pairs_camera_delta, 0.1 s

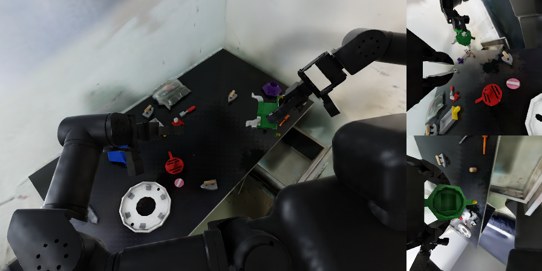R 221 -66 773, -63 54 56, -34 45 -82, 84. L -86 -19 760, 71 -6 70, -70 4 71, 23. Camera 767, 1 -56 -83

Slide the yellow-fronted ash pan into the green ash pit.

R: position x=-3 y=+6 z=+4 rotation rx=-2.6 ry=+3.1 rz=+4.6 grip=-41 | L: position x=-22 y=+2 z=-5 rotation rx=+0.6 ry=-3.8 rz=-2.3 grip=+1
